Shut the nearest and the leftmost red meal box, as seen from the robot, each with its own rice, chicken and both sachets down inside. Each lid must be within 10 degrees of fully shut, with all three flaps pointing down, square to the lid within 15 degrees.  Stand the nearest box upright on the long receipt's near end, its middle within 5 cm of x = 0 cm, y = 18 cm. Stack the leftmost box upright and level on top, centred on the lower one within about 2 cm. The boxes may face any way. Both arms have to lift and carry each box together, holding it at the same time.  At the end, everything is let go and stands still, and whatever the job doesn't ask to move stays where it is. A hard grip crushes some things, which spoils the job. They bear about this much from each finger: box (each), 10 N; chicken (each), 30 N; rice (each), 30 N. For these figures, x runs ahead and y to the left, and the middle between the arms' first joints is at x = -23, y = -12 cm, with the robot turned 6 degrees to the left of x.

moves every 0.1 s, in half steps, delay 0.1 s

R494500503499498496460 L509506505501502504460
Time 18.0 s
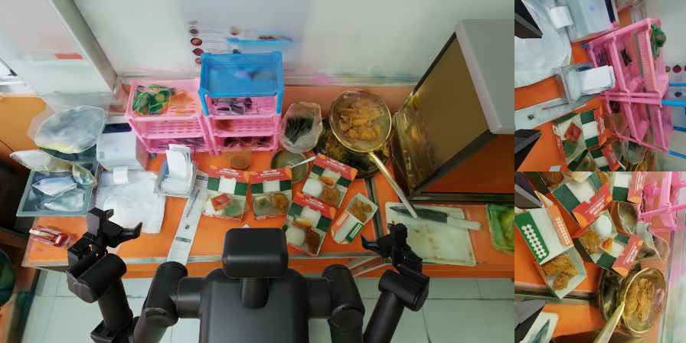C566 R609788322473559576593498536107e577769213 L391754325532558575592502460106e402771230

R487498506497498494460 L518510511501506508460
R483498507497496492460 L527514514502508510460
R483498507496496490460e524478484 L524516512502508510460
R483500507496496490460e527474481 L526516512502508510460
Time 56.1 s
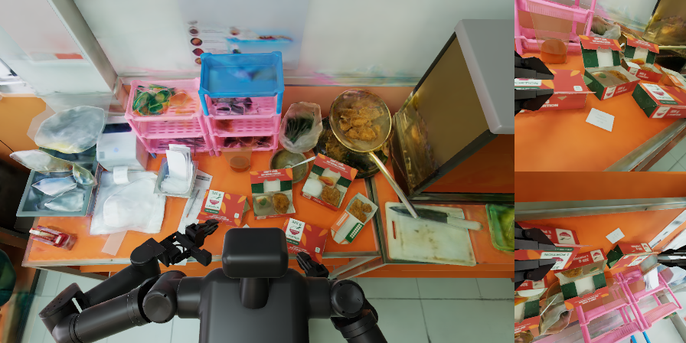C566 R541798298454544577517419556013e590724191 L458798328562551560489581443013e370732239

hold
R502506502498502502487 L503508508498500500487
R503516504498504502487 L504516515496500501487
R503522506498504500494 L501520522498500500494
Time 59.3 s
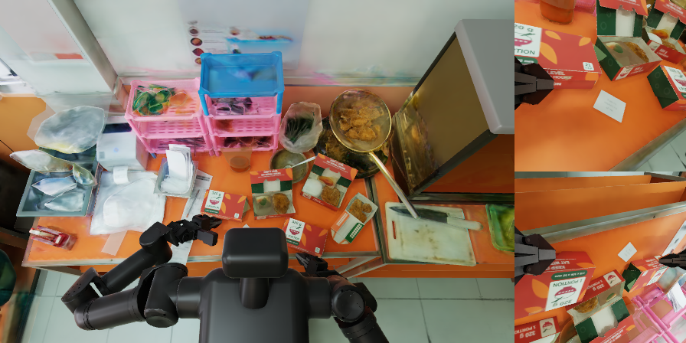C566 R542812300450561562526442577000e594736197 L459812335558571540486557419000e374746251

R500450490 L497454482e486464488
R501486496 L498490490
L497504496
hold
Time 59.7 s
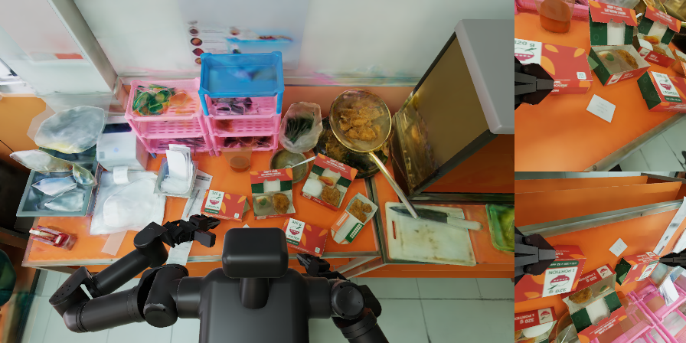C566 R541804299450561562526442577000e593729194 L459804332558571540485557420000e371739250

hold
R506500501496500501500 L512502498496502501500
R513500504494500501500 L524502496494502501500
R517498507494500501500 L533494503496502499500
R518498509494502499500 L535492503494502499500
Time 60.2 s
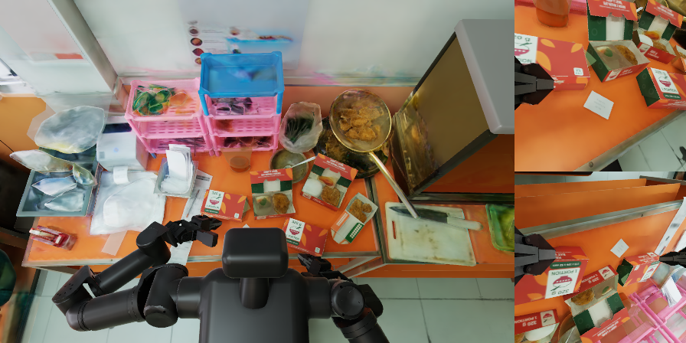C566 R543805299450563560526445579000e594729194 L461805331558573536483554417000e372742251

R516498510494502499500 L533492505494502499500
R514496510494500501500 L535492505496504499500
R516498510494500501500 L533494505496502499500
R518498509496500499500 L533494505496502499500
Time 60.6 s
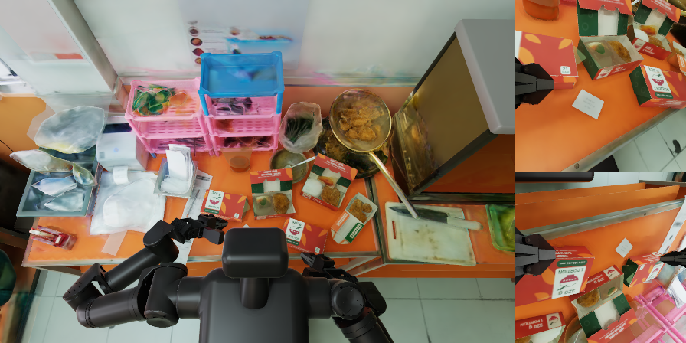C566 R546805300450566557527450582000e595730195 L467805331558575531482549415000e375749253

R511496508 L525492504
R511496508496500501500 L525492504496502499500
R513498508494500501500e498512502 L529496502494502501500
R516498510494500501500e496512503 L533494505494502499500
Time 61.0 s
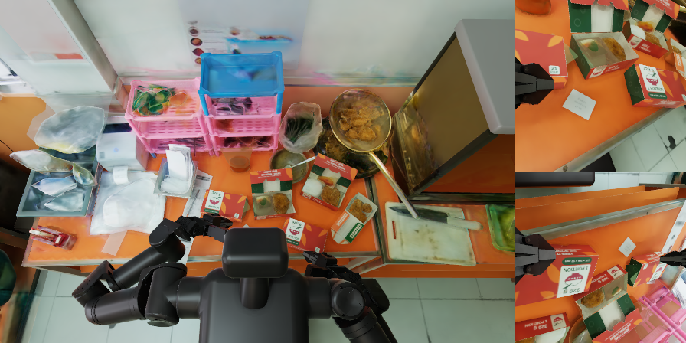C566 R548805301450568554527453584000e596730196 L472805330558577527480545413000e379754256

R518498511494502501500 L535494503494502499500
R520500511494502499500 L533496503494502499500
R518500509494502499500 L535496503494504499500
R516498510496500501500 L533496505494502501500
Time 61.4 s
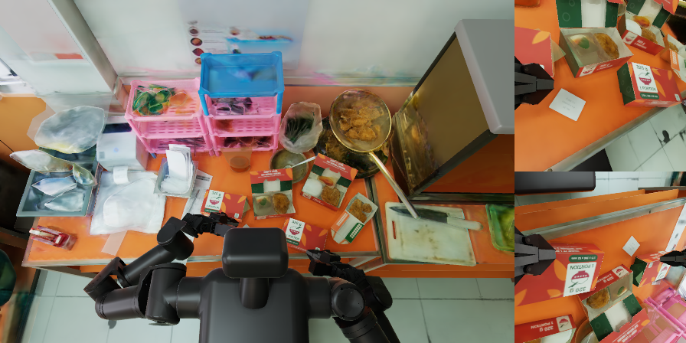C566 R552805302450571550528458586000e596732197 L478805330559578521479540411000e384761259

R516496510496500501500 L533496505496502499500
R511498506 L523496502
R511500506496500499500 L519498503496502501500
R513500506494500501500 L524500500494502501500
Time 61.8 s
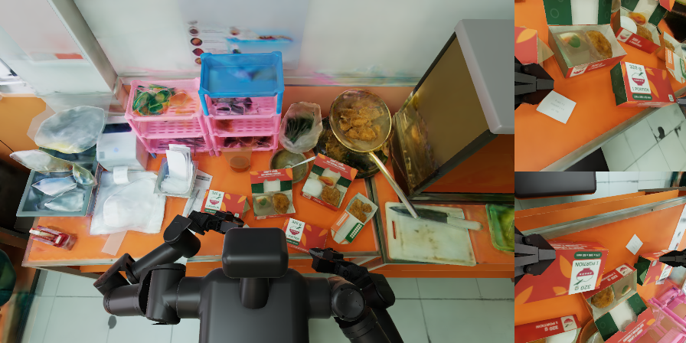C566 R554805303450572548529462588000e598733198 L483805330559579517477537410000e388765263

R516498510494500501500 L533496503494502499500
R518500509494502499500 L533498501494502501500
R518500511494502499500 L533496503494502501500
R516498510494500501500 L535498501494504499500
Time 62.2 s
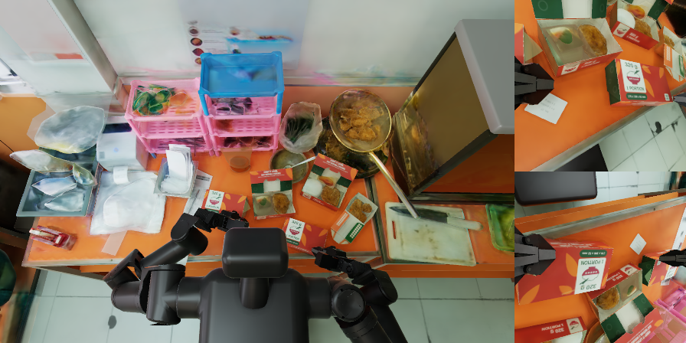C566 R557805304450574544530467589000e599734200 L489805329558580512476532408000e393769267

R518498509496500499500 L533498503494502499500
R518500509494500499500e501514508 L531498503494502499500
R516500510494500501500e504516510 L533498503494502499500
R518500513496502501500 L533498503494502501500
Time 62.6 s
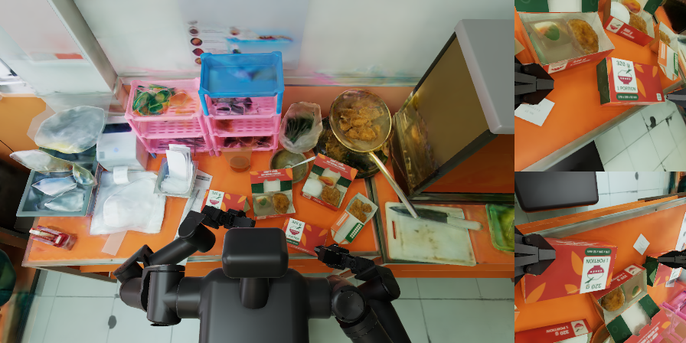C566 R559805305450576540530471591000e601736202 L495805329558581507474527407000e398772272

R520502509494502499500 L533498501494504501500
R518502509494502499500 L533498501494504499500
R518500509494500501500 L531500503492502501500e537516518
R518500509494500501500 L533500501492502501500
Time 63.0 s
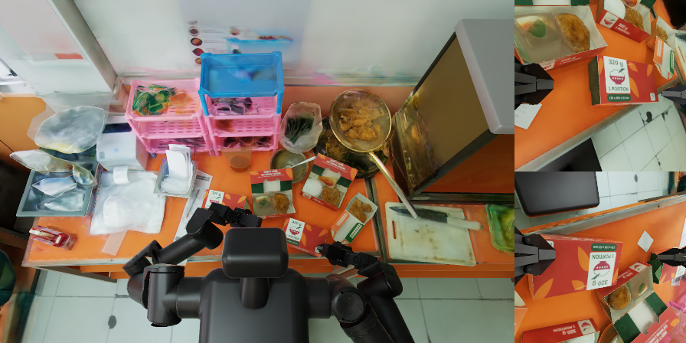C566 R563806306450578537531476592000e602738204 L500805329558582501472521406000e404775276

R520502511494502499500 L536498500494502499500
R518500509494502499500 L533498501494502499500
R511500506 L521498503
R511500508496500501500 L521500503496502501500
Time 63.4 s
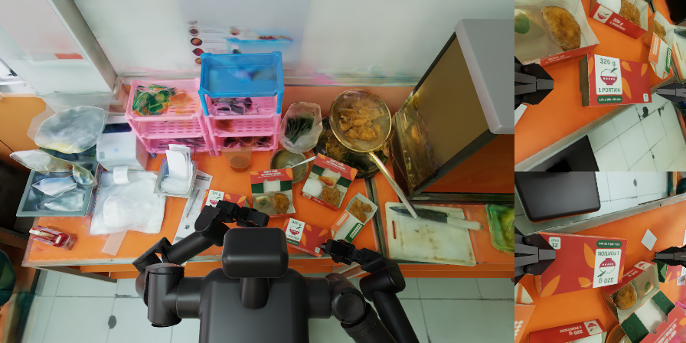C566 R566806307450580534532481593000e604739206 L506806329558582496471516406000e411777280

R513500508 L524500500494502501500
R516500510496500499500 L529498502494502501500
R513500506494500499500 L525498502496502501500
R513500508 L522500500496502499500
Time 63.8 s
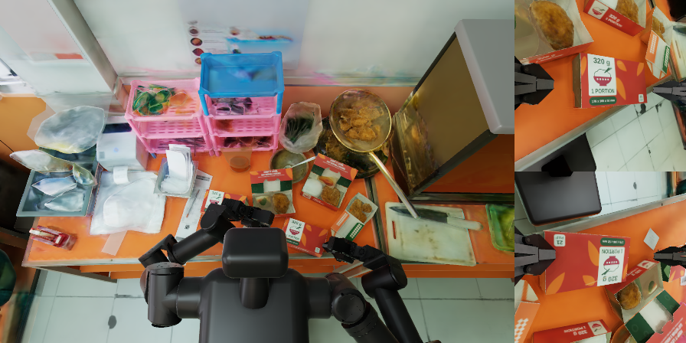C566 R568806308450581530532484594000e606740208 L511806328557582492469512406000e415778283

R511500508498500500500 L520500501
R509500507496500501500 L518500501496502501500
R509500507 L516498501
R509500507498502500500 L514498502498502500500
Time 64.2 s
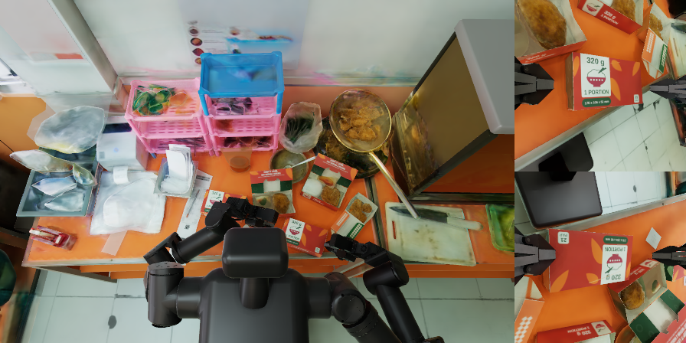C566 R570807308450582528532487594000e607740210 L514806328557581489468509406000e418778285

R509500505 L514500500496502501500
R509500505498500500500 L512500500
R507498505 L512498500
R507498505498500498500 L510498500498500500500
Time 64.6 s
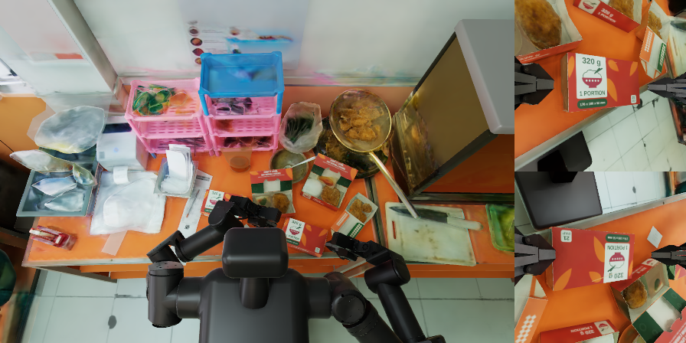C566 R571807309449582527532489594000e608740211 L517806328557581487467507406000e421778286

R507500503 L511500502
R505498505 L509500503
R503498504 L508498501498502500500
R505498503498500500500 L506498501
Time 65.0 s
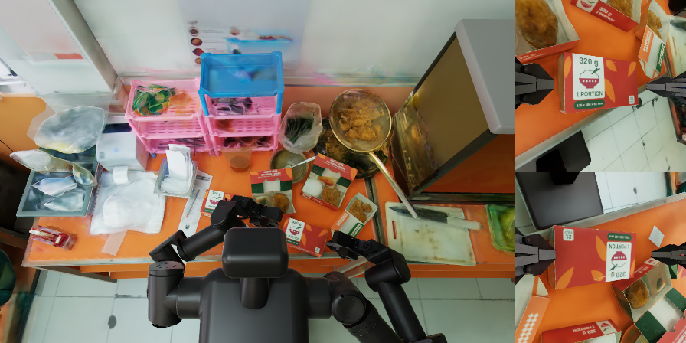C566 R572807309450582526532490594000e609740212 L518807328556581485467506406000e422778287

R505500503 L506498501
R505500505 L506500501
R503498504 L506500501
R503498504 L506498501498500500500
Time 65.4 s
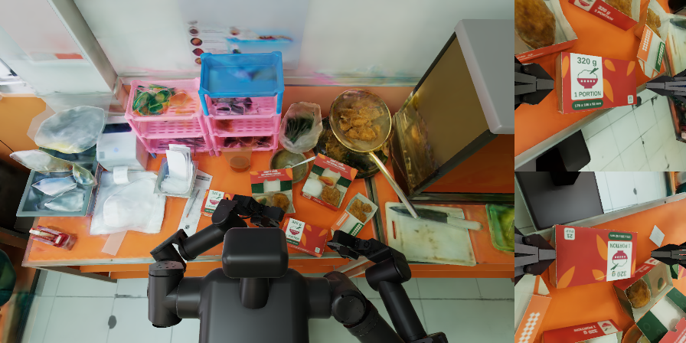C566 R572807309450583525532491594000e609741213 L519807328556581484466505406000e423778288

R505500503 L506498501e498494512
R505500503498500500500 L506498501e498492512
L505500503
R505500503 L507500503
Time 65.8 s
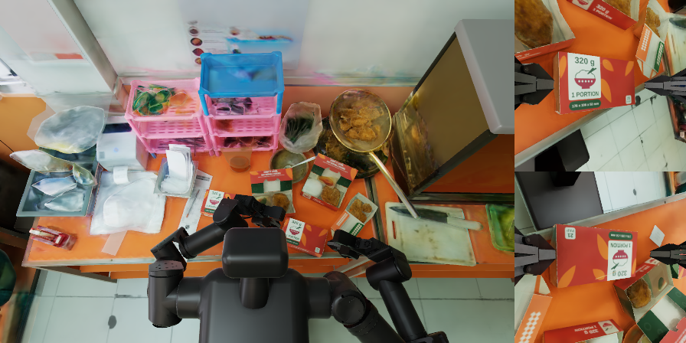C566 R573807310449583524532492594000e610741213 L520807328556581483466504406000e424778289

R504500501 L507500503498500498500
L507498503
L505498503
L502498502
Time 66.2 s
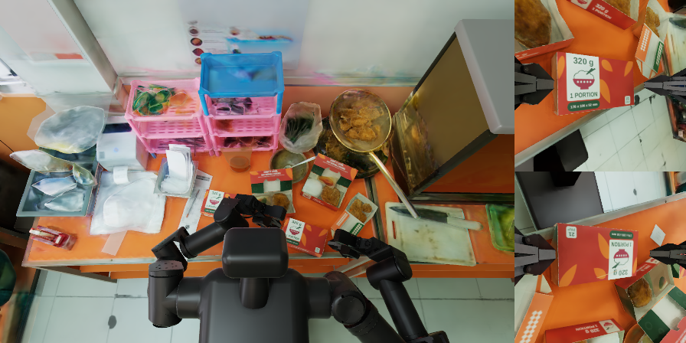C566 R573807310450583524533492594000e610741213 L521807328556581482466503406000e424778290

Le497494509
Le497494509
hold
hold
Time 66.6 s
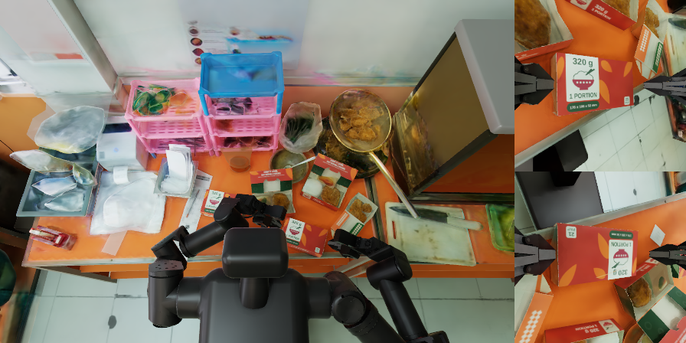C566 R573807310449583524532492594000e610741214 L521807328556581483466503406000e424777290

hold
hold
R502512502 L502512500
R502522502 L502522502
R500526500 L502528498
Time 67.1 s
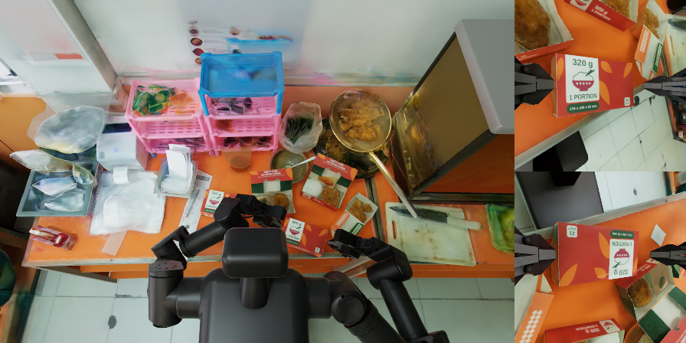C566 R574808310449583524532492594000e610741214 L521808329557581483466504406000e424777290

R500524500 L501528496
R500522500 L501526496
R500520500 L501522496
R498518500 L501520496
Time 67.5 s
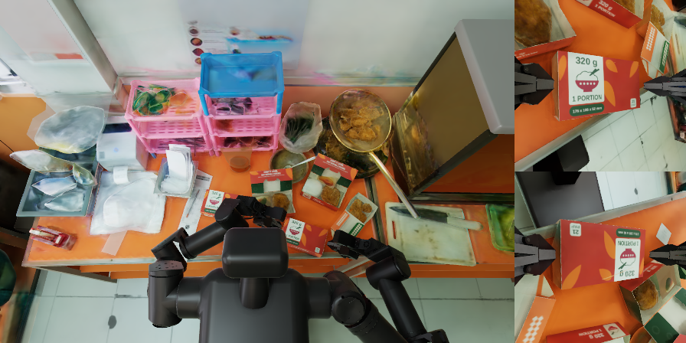C566 R574813310449583524532492594000e610742215 L522812329557581483466504406000e424778289

R500512500 L501516496
R498512500 L501514496
R498514502 L504514497e497496505
R496514501 L504514497e497496507
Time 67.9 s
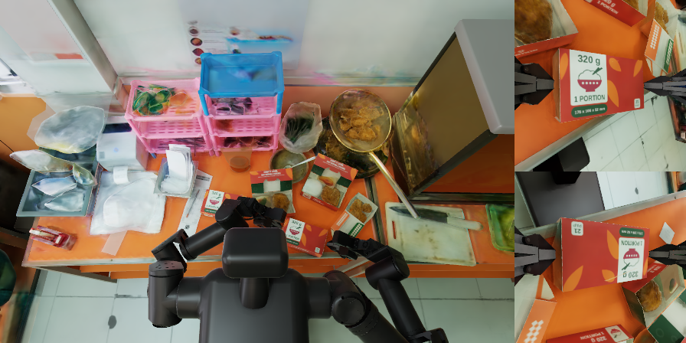C566 R574815310449583524533492594000e611742216 L522815328557581483466504406000e424778288

R496512501 L500512500
R496510501 L500512500
R498510502 L500512500
R498508500 L500510498
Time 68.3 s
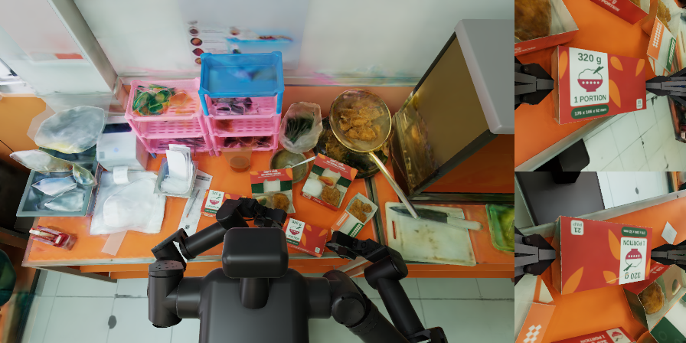C566 R573817311449583524532492594000e611743217 L522817328557581483466504406000e423778289

R498506500 L503508495
R496506501 L503508495
R496508503 L505508495
R498508500 L506506497
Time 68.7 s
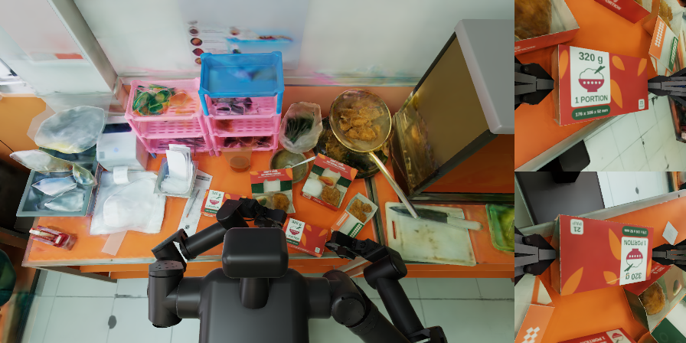C566 R573818311449583524532492594000e611743217 L522818328556581483466504406000e424778289

R498506500 L506506497
R496506501 L504506497
R498506500 L504506497e497496509
R498504500 L505504495e497494509
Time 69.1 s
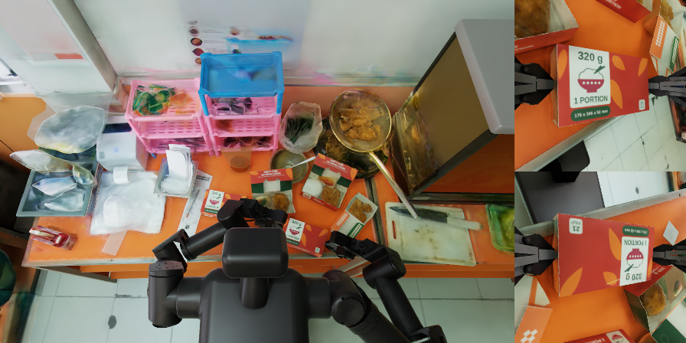C566 R572819311449583524532492594000e611744218 L523819328557581483466504406000e424778289

R496502503 L502502500
R494502503 L504502499
R494500501 L504500499
R494500501 L506500497
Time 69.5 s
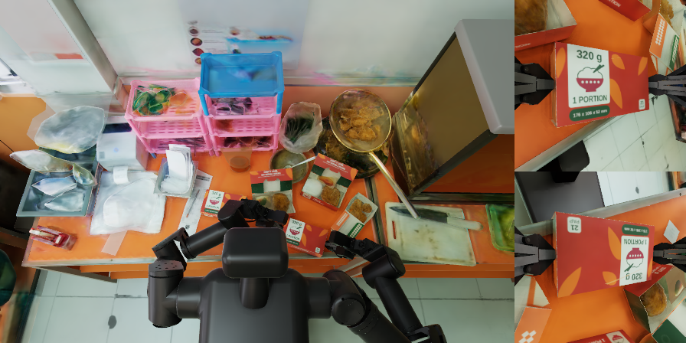C566 R572819311449583524533492594000e611744218 L524819328556581483466503406000e424777290

R492500501 L506500497
R490500502 L508500497
R490500502 L508500497
R492498501 L508500497
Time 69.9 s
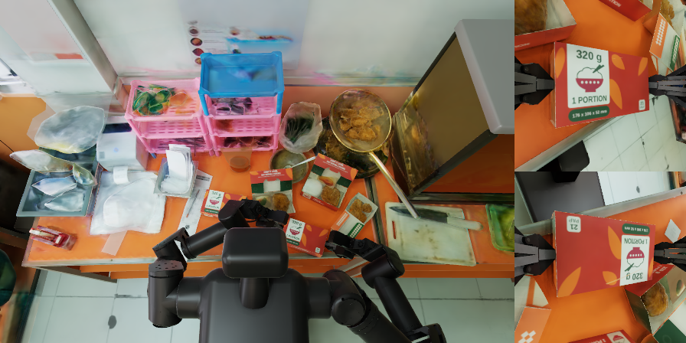C566 R572820311450583524533492594000e611744218 L524819328556581483467503406000e424778290

R492498499 L506498497
R492498499 L506498497
R492498499 L505498495
R492498499 L505498495
R492498499 L505498495
R492498499 L505498495
R492498499 L505498495
R492498499 L505498495
R490496500 L507496495
R490492500 L507492495
R492486499 L505486495
R492478499 L507478495
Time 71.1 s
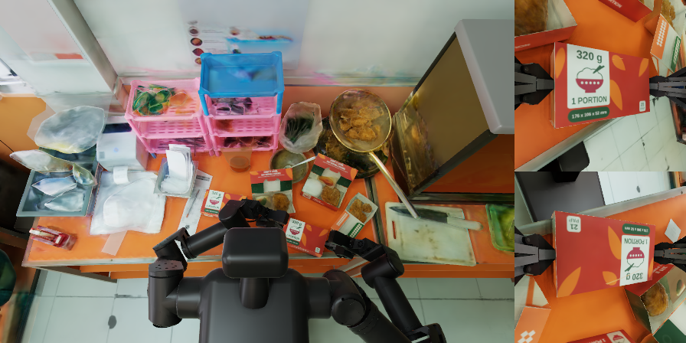C566 R572819312450583524533492594000e611744218 L524819328556581483467503406000e424777290

R490474500 L505474495
R490464500 L505462495
R489456498 L505452495
R489450498 L506448497
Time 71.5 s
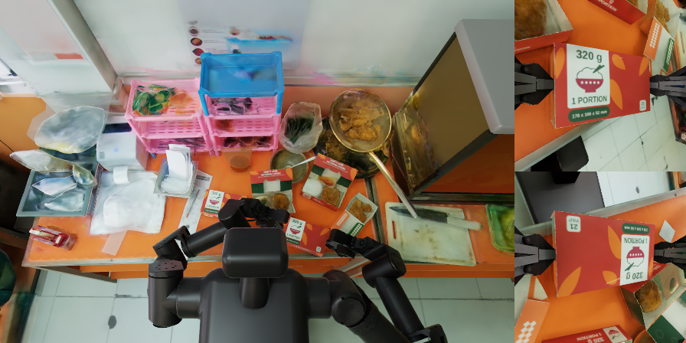C566 R572814312451583524533492594000e611743217 L524814327556581483467503406000e424777292

R489450498 L508448497e500486526
R489450498 L507448495e500484526
R489450496 L505448493
R489468498 L505466493
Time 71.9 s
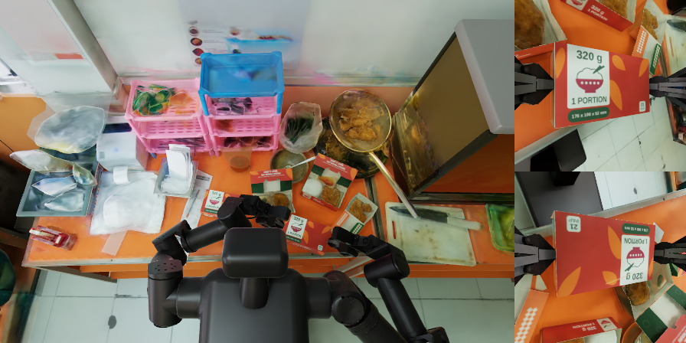C566 R572805311451583524533492594000e611742215 L524805327556581483468503405000e424774295

R490488500 L505486495
R489496498 L505494493
R489496498 L505496493
R489496498 L505496493
R489496498 L505496493
R489496498 L505496493
R489496498 L505496493
R480496499498496502500 L493496491
R468496501 L482496491500498500500
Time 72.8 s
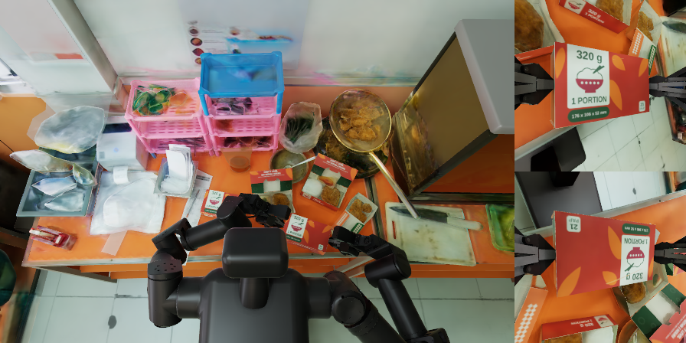C566 R572802311451584524533492594000e610741215 L524802327556581484467504406000e424774296

R460496504500494502500 L474498490
R460496504502492502500 L472498490500498498500
R460494504502492502500 L474498490498498498500
R460494504502494502500 L474498490498496498500
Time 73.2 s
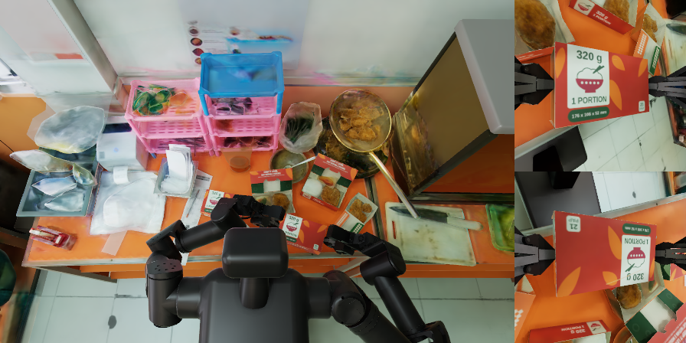C566 R566803312450584522531493595000e612742218 L518802327556581485470504405000e419774294

R472496502502494502500 L486498490
R472496502501494504500 L486500488
R466496503500494502500 L480498489500498498500
R460496504502494502500 L474498490
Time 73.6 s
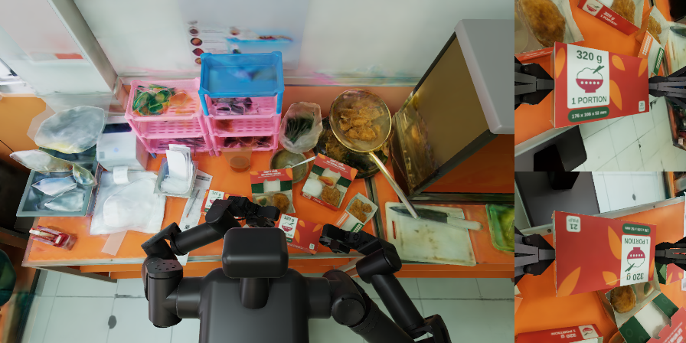C566 R562803313449584521528493596000e614742221 L514802326557581487472504404000e415774292

R458494503502492502500 L474498490500496498500
R460494502501492504500 L474498490
R460494502503492504500 L474498488498498498500
R460494502502494502500 L474498488498498498500
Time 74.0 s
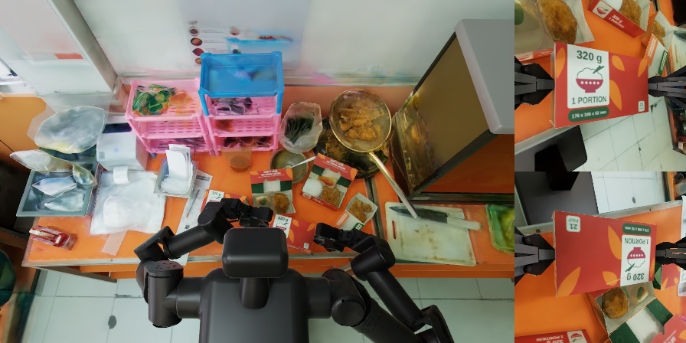C566 R557803314449584519525493597000e616743226 L508802326557581489475504403000e410773288

R460494502500492502500 L476500488498496498500
R460494504502492502500 L476500490
R460494502503494504500e502516524 L474498490500498500500
R458492501501492504500e500518524 L474498490500498498500
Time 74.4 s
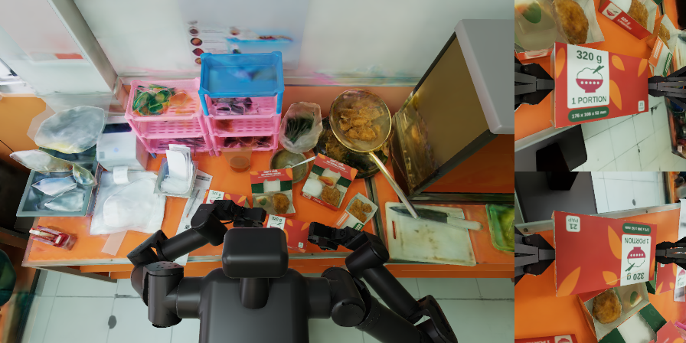C566 R551803315448584518522493597000e618745231 L502802325557581490479503402000e405772284

R460494502500492502500 L474498490500496498500
R460492502502492502500 L474498488
R460492502503494504500 L476498490498498498500
R460494502503494504500 L476498490
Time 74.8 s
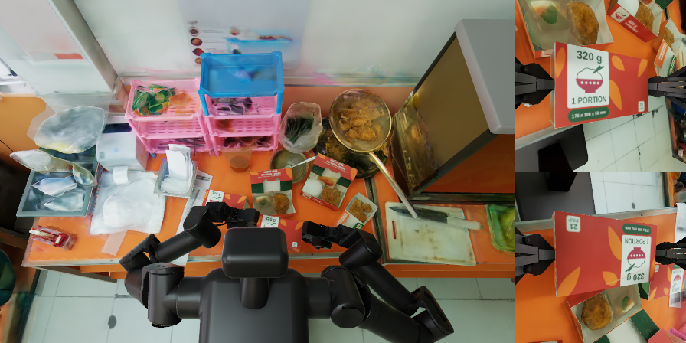C566 R545803315448584516519493598000e619747237 L496802325558581492482504402000e401771280

R460494502502494502500 L476498490500498498500
R460492500500492502500 L476498490500498498500
R460492500501492504500 L476498488500498498500
R458492501503492504500 L474498490500498498500
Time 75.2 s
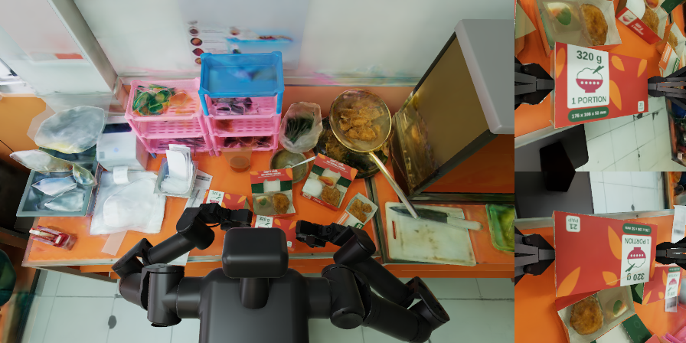C566 R540803316447584514516493598000e619750243 L490802324558581494485504401000e396770276

R460494500502494502500 L476498490500498498500
R460492502502494502500 L476498490
R460492502503494504500 L476498490498498498500
R458492503503494504500 L476498490
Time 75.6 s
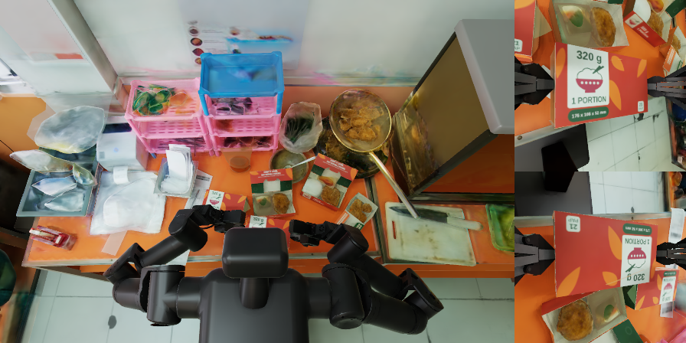C566 R534803317447584513514493599000e618753249 L484802323558581495487504401000e392767271

R458492501501494504500 L476498490500498498500
R458490501501494504500 L476498490
R458492501503494504500 L476498490500498498500
R458492501503492504500 L476498490
